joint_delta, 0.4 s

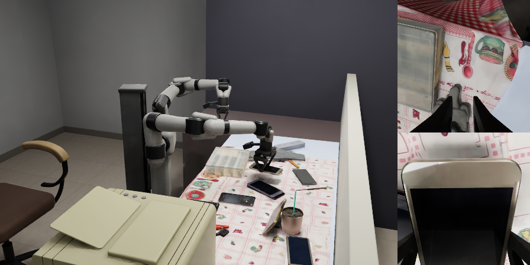R joints -96 36 -80 -58 8 -46 -84, 541 -182 64, -1 -1 -100, 52 86 -2, 74. L joints -94 72 -65 -102 29 -71 -97, 354 166 172, -1 -21 -98, 8 97 -21, 17. Torso joints 399. Base. Camera 264 -1808 829, -2 94 -34, 100 2 0

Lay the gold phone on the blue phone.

R487522466502518511510487 L500500500500500500500501 B500500500
